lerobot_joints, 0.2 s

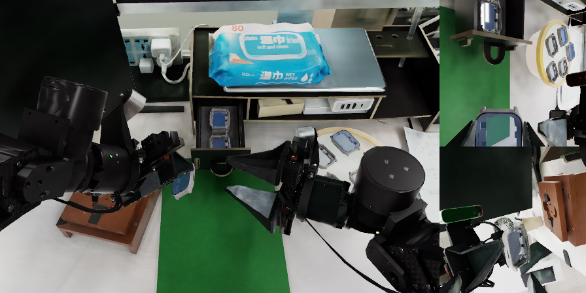R joints 26 96 38 51 -40 97, 337 -13 176, 40 91 -10, -23 0 -97, 48. L joints -24 90 68 -26 26 -40, 355 64 161, 34 -65 -68, -3 -73 69, 36. Camera 72 19 604, 59 -3 -80, -5 -100 0
{"right_j1.pos": 25.8, "right_j2.pos": 95.7, "right_j3.pos": 38.1, "right_j4.pos": 51.3, "right_j5.pos": -39.7, "right_j6.pos": 97.3, "right_grip.pos": 55, "left_j1.pos": -24.2, "left_j2.pos": 90.3, "left_j3.pos": 68.3, "left_j4.pos": -26.4, "left_j5.pos": 26.1, "left_j6.pos": -39.6, "left_grip.pos": 41}

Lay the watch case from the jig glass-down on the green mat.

{"right_j1.pos": 25.8, "right_j2.pos": 95.7, "right_j3.pos": 38.1, "right_j4.pos": 51.3, "right_j5.pos": -39.7, "right_j6.pos": 97.3, "right_grip.pos": 55, "left_j1.pos": -23.7, "left_j2.pos": 88.6, "left_j3.pos": 62.1, "left_j4.pos": -13.7, "left_j5.pos": 32.6, "left_j6.pos": -50.7, "left_grip.pos": 29}
